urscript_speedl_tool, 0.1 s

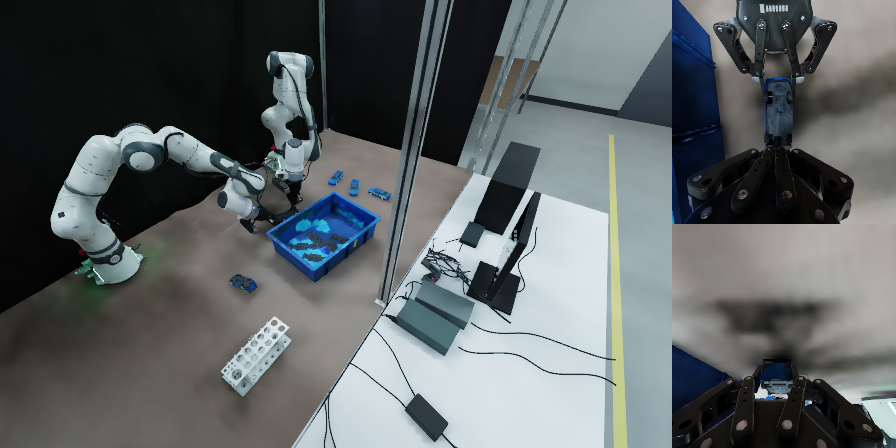R -289 995 1142, 53 72 45, -65 0 76, 49. L -218 960 1204, -9 99 -8, -65 0 76, 0. Camera 1020, 0 67 75, 100 0 0

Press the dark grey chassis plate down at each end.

speedl(in_tool([0.000, 0.000, 0.000, 0.00, 0.00, 0.00]), a=5) # right
rq_move(229) # right
speedl(in_tool([-0.001, 0.000, 0.016, 0.00, 0.00, 0.00]), a=5) # left
rq_move(255) # left
